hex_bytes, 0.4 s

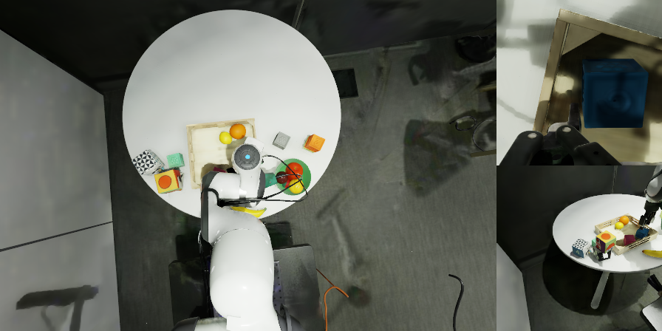R -8 931 81, -2 100 -1, -93 -3 -36, 70. Camera 1020, 1 100 10, 100 -1 0

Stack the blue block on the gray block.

7E97F68967FF8077FE34B
